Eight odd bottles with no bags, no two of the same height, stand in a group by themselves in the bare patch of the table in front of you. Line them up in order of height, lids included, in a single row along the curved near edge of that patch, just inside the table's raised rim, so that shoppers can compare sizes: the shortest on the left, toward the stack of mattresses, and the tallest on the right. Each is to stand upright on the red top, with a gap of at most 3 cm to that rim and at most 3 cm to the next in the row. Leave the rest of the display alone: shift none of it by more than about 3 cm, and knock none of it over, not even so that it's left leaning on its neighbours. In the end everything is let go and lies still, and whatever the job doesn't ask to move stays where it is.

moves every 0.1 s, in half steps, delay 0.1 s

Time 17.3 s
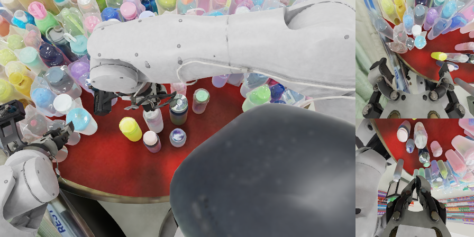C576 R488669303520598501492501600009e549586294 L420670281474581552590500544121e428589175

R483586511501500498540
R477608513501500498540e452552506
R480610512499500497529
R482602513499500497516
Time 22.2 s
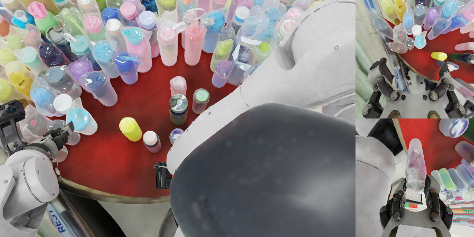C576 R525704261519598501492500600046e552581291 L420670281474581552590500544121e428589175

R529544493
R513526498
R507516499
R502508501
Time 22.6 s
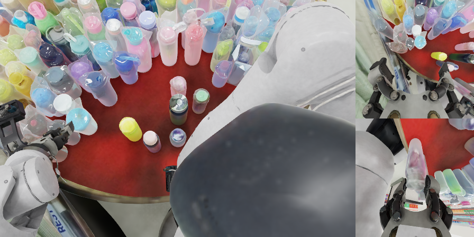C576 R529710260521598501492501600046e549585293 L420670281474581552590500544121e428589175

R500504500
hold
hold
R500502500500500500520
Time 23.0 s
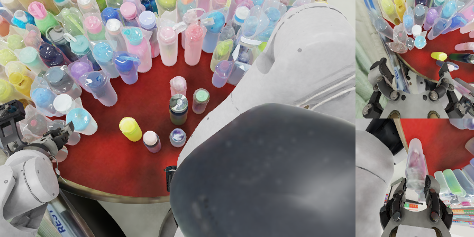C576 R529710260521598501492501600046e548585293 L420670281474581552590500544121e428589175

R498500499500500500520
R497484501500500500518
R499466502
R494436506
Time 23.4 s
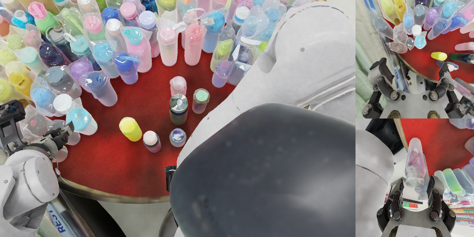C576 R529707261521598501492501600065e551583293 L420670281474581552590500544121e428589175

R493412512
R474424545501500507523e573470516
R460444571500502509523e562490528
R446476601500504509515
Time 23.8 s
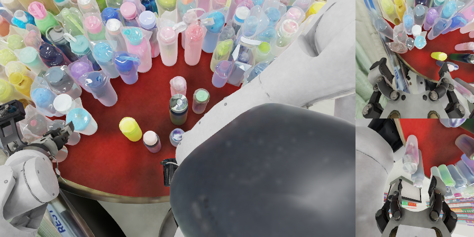C576 R525693268520598501491501600085e561578295 L420670281474581552590500544121e428589175

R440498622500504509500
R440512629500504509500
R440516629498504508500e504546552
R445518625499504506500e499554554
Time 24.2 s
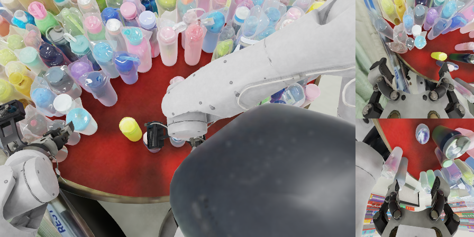C576 R513694294513599501490500600088e564583302 L420670281474581552590500544121e428589175

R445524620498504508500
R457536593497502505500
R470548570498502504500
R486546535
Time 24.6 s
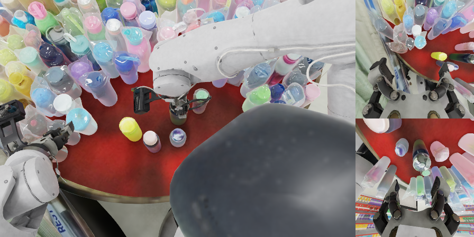C576 R503700313509600500491500600088e563591309 L420670281474581552590500544121e428589175

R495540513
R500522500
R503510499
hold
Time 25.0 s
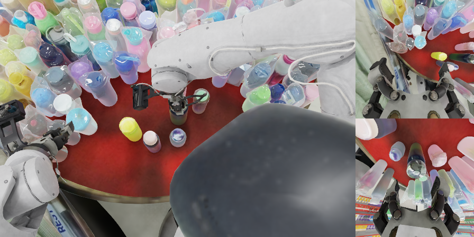C576 R503704315509600500492501600088e560596310 L420670281474581552590500544121e428589175

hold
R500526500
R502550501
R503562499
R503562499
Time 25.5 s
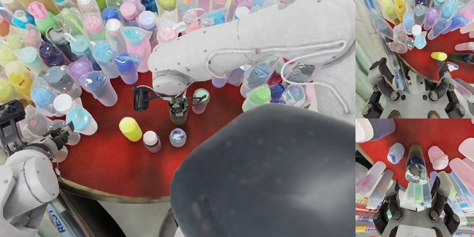C576 R503712315508600500492501600088e558599311 L420670281474581552590500544121e428589175

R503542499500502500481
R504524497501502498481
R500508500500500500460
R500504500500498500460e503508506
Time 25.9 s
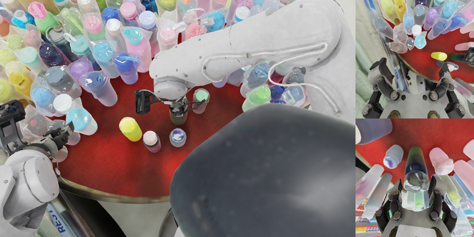C576 R503717315509600500492500600063e556602312 L420670281474581552590500544121e428589175

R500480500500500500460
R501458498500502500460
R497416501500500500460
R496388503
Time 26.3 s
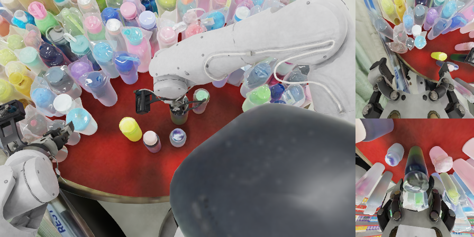C576 R504710314510599500492501600063e559598312 L420670281474581552590500544121e428589175

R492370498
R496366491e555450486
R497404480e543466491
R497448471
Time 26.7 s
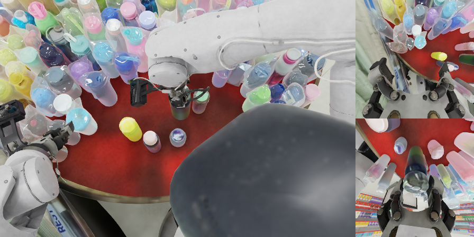C576 R503686313509600500492500600063e566590309 L420670281474581552590500544121e428589175

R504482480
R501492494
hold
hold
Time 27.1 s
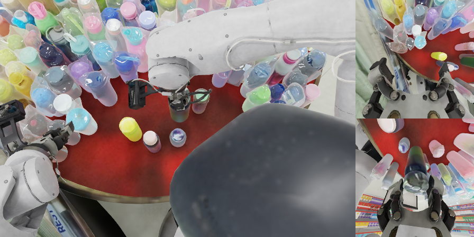C576 R503684310509600500492501600063e568587307 L420670281474581552590500544121e428589175

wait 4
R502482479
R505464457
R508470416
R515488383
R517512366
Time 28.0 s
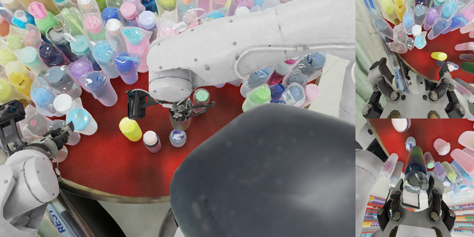C576 R505679294509600500494501600063e568583304 L420670281474581552590500544121e428589175

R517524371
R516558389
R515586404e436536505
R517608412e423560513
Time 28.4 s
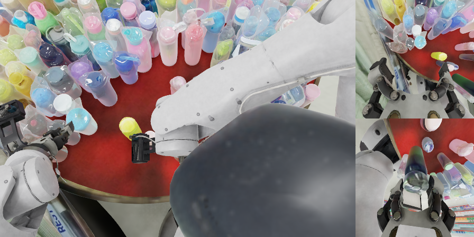C576 R507689272508600501494499600063e560584301 L420670281474581552590500544121e428589175

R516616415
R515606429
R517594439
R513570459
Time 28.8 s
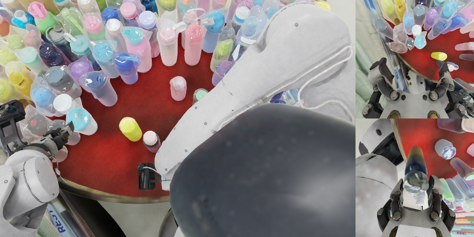C576 R509710259508600501492500600063e547595301 L420670281474581552590500544121e428589175

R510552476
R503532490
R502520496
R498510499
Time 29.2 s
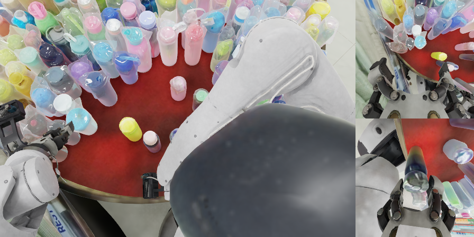C576 R510717256509600500492501600063e541601301 L420670281474581552590500544121e428589175

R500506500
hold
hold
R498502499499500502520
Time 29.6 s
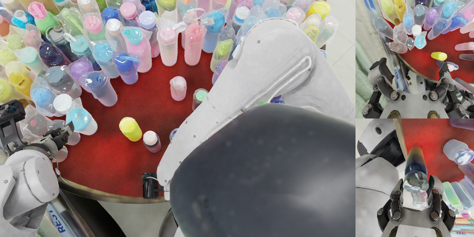C576 R510717256509600500492501600063e541601301 L420670281474581552590500544121e428589175

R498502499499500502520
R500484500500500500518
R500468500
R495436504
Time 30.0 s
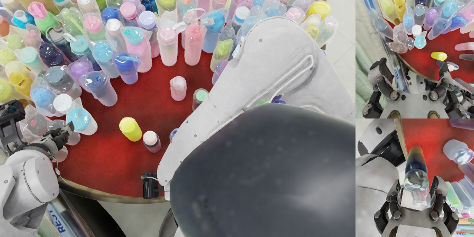C576 R510714256509600500492501600081e543599301 L420670281474581552590500544121e428589175

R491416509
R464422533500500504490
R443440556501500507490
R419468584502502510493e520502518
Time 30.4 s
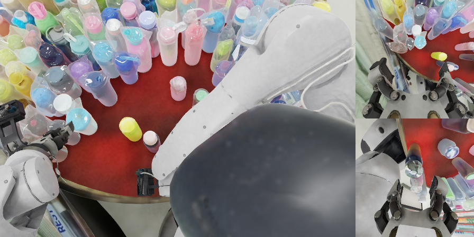C576 R505700261508600500491501600073e549593301 L420670281474581552590500544121e428589175

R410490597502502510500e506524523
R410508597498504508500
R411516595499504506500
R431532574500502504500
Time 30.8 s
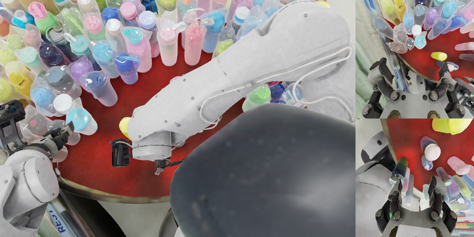C576 R487699280502600500492500600072e549597304 L420670281474581552590500544121e428589175

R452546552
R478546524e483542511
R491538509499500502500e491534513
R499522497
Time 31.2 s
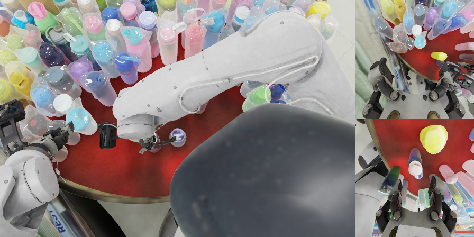C576 R480707287500600500492500600072e545603305 L420670281474581552590500544121e428589175

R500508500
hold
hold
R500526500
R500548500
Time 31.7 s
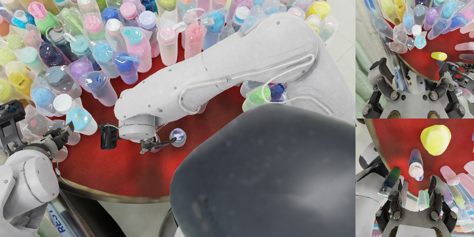C576 R480709288499600500492500600072e544606306 L420670281474581552590500544121e428589175

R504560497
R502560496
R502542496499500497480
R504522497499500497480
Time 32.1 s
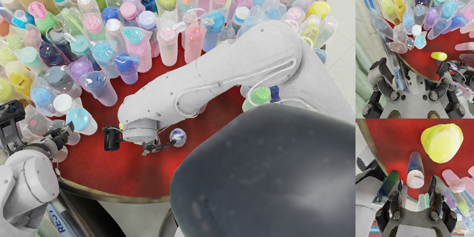C576 R480720287500600499492501600065e542611307 L420670281474581552590500544121e428589175

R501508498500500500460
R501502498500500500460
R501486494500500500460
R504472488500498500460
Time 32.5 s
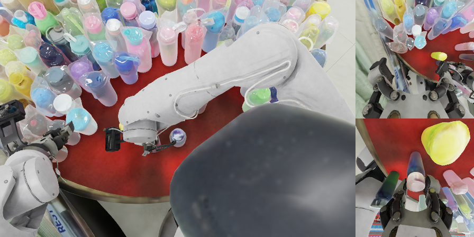C576 R481720287500600499492501600045e542611306 L420670281474581552590500544121e428589175

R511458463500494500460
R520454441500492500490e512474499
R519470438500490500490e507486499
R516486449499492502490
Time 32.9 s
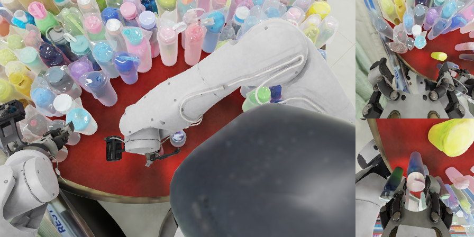C576 R484713278500600499488501599045e543608306 L420670281474581552590500544121e428589175

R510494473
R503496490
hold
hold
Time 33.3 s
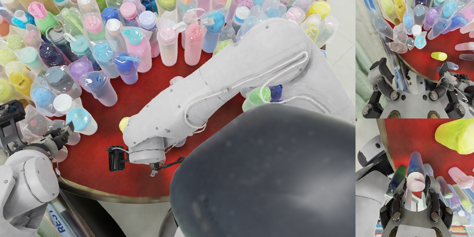C576 R485712275500600499486501599045e543607305 L420670281474581552590500544121e428589175

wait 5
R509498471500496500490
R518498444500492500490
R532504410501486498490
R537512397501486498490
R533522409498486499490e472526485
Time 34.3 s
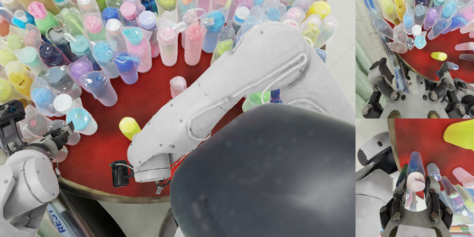C576 R489713260500600500480500598045e540608303 L420670281474581552590500544121e428589175

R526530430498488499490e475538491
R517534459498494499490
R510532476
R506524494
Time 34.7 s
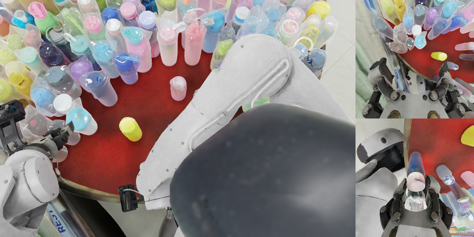C576 R493718251500600500476500597045e536612301 L420670281474581552590500544121e428589175

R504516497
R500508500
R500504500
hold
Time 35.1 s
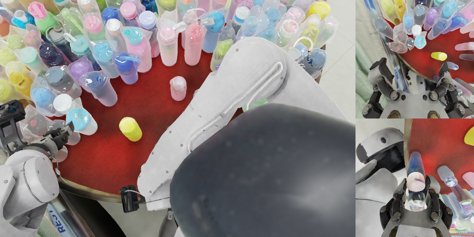C576 R493720251500600500476500597045e535614301 L420670281474581552590500544121e428589175

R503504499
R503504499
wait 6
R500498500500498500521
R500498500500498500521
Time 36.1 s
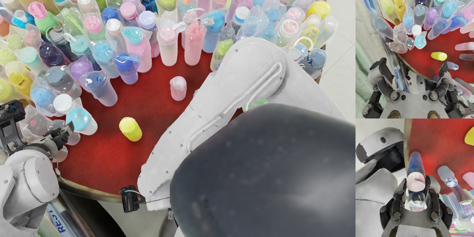C576 R493720251500600499475501597046e535613301 L420670281474581552590500544121e428589175

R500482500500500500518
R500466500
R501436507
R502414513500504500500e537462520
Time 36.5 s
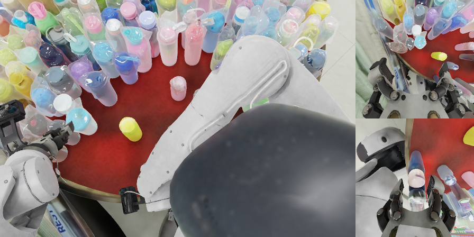C576 R494714251501600499475501597064e538610303 L420670281474581552590500544121e428589175

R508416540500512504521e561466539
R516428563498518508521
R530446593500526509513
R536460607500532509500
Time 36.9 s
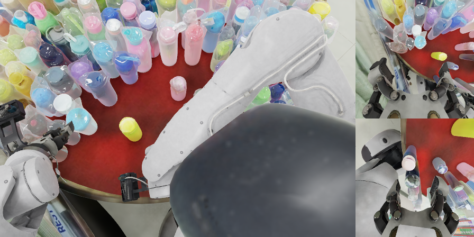C576 R497700262497600499485500599085e552604310 L420670281474581552590500544121e428589176

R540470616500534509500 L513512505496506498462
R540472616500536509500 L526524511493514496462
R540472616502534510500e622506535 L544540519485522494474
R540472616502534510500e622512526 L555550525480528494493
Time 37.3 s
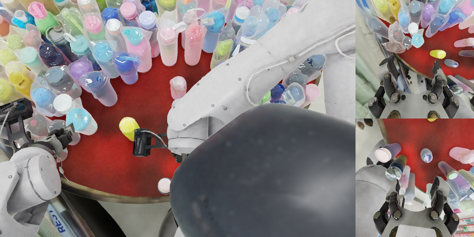C576 R505695284490600501508500600085e574602318 L425674283481584550594500535084e428588181

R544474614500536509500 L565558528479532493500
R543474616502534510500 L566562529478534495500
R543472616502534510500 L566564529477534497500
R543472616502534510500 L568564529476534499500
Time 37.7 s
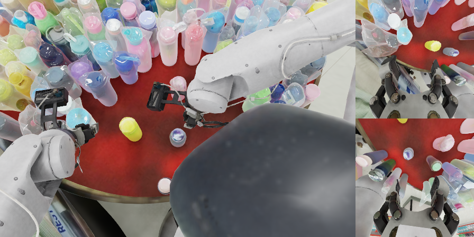C576 R513690307485599505530500595085e594604320 L439686289496592539599500512084e430587198

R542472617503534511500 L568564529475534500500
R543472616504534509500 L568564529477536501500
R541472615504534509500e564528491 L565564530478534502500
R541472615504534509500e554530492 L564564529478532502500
